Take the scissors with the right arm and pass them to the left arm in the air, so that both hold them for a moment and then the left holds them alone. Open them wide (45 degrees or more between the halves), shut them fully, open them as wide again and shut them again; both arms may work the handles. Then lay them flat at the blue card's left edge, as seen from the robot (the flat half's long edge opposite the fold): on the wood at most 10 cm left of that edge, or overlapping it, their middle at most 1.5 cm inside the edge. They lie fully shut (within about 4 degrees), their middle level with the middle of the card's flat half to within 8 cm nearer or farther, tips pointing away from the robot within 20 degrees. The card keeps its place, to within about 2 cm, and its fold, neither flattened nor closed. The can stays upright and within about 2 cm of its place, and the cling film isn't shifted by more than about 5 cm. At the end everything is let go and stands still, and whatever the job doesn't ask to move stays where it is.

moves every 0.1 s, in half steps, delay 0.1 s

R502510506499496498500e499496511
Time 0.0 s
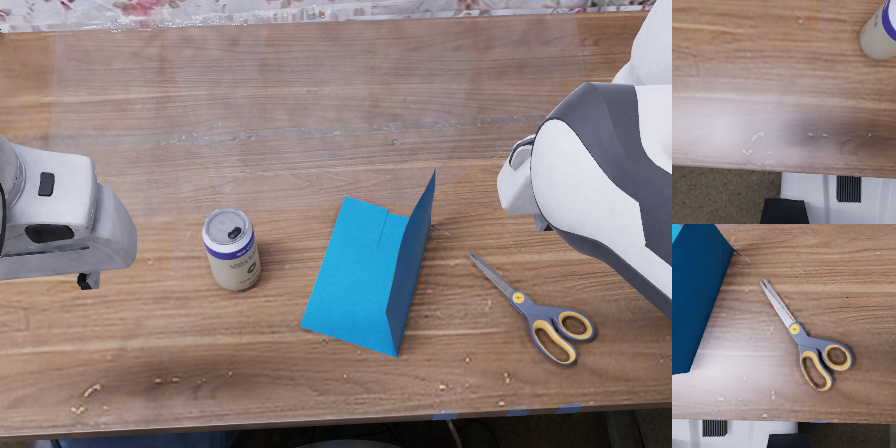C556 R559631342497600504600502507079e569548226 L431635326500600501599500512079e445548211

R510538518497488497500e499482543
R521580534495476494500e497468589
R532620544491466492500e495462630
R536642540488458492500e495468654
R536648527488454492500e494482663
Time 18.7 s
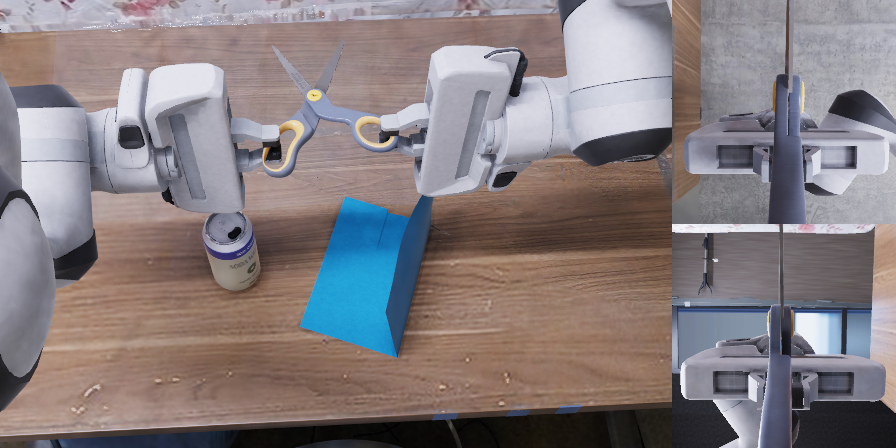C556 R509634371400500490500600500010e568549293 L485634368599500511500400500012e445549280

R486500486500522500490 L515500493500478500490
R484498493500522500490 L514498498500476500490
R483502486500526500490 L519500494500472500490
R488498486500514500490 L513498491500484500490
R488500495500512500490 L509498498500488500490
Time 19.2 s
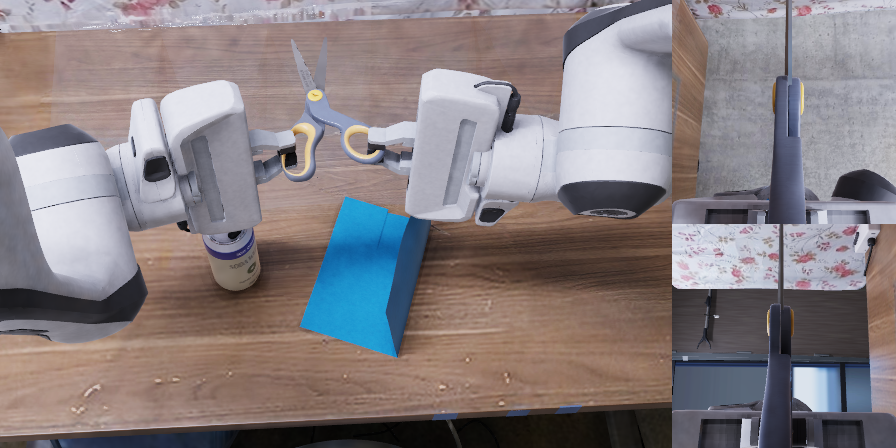C556 R506634367401500511500600500010e565545281 L488634367595500532500400500012e443545269

R486502496500516500490 L510500499500484500490
R485500492500520500490 L515500496500480500490
R485498489500518500490 L516498494499480498490
R488498495500514500490 L512498498500486500490
R492500496500508500490 L507500499500492500490
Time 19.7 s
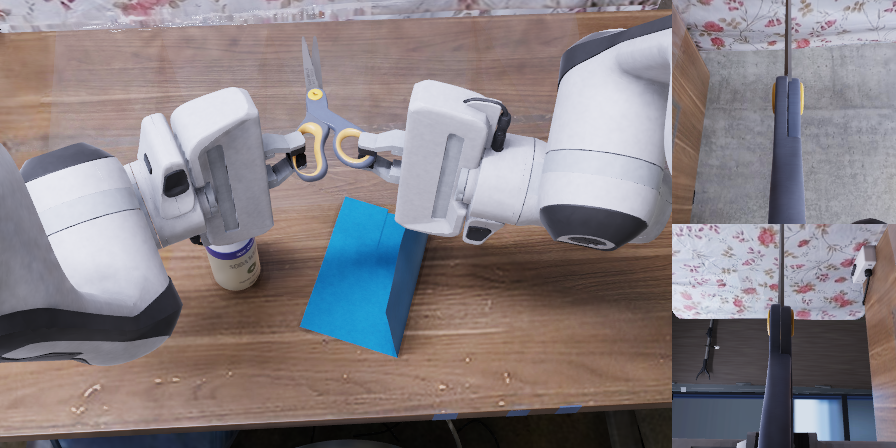C556 R504634366403500525500600500010e563543275 L490634367590500544500400500012e442544265

R496500498 L503500497
R494500500
R494500500
R494500500
R497500500
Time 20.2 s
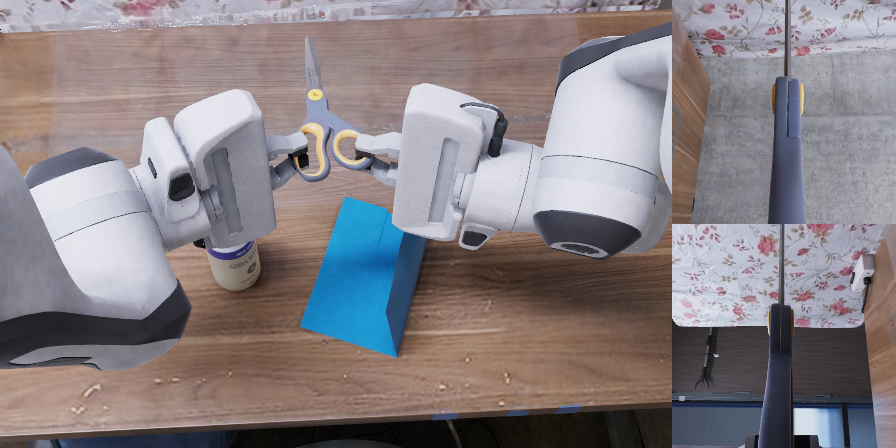C556 R503634365404500527500600500010e562543274 L491634367589500546500400500012e442544264

hold
L504500499
L504500499
L504500499
L504500499
L503500497
hold
L504500499500502500538
L504500499500502500538
L502500499500500500535
R505500503 L490500503500498500513
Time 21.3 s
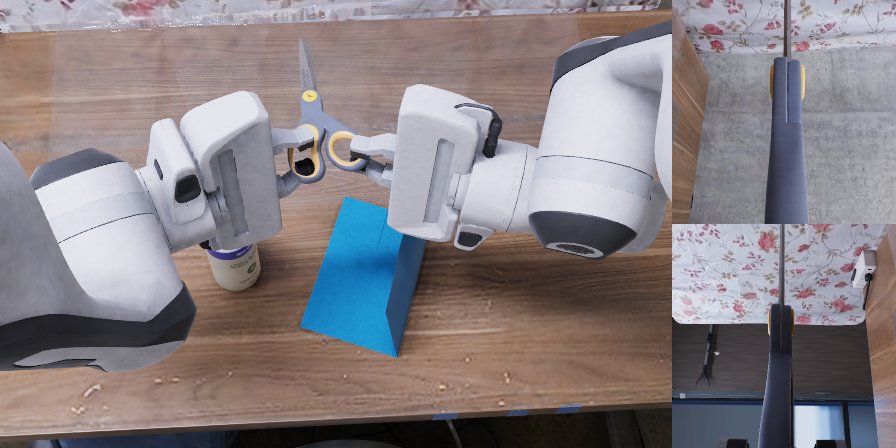C556 R502634365403500526500600500010e562543274 L493634366589500545500400500037e442543264

R504500502 L494500502
hold
hold
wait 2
R504504502501500489490 L492508515496508511500
R508506506502498480490 L485516531490516522500
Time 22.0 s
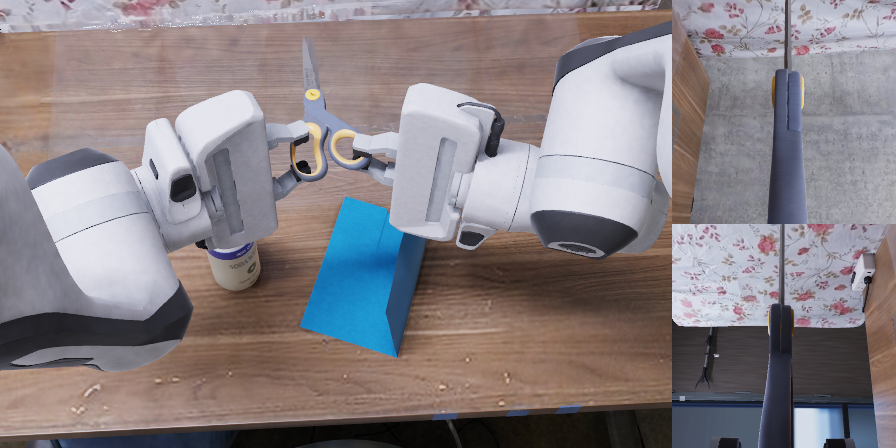C556 R503634365404501527501600500010e562543273 L491634366589501545501400500049e443544265

R508504509502498475490 L482518544486520527500
R504502507502498475490 L491516542488520526500
R504508507501500473490 L500518537488520526500
R504504507502500475490 L504514539488520529500
R505504509502500475490 L510512539488520529500
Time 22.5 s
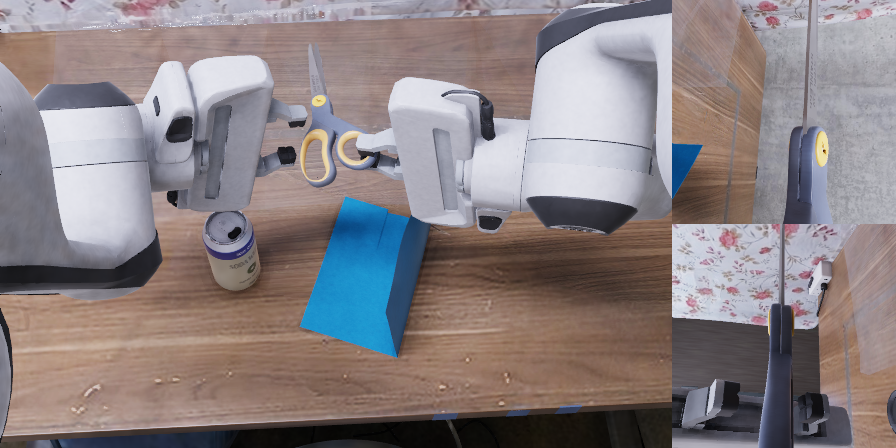C556 R505636367406521526523597503010e561542269 L489639376592526528525404508049e445546272

R505506506502500475490 L511512538486518527500
R504506507501500473490 L514512532488518526500
R502504506502500475490 L519510528489520528500
R504504507502500475490 L525506523489520528500
R504506507502500475490 L527504522488518529500
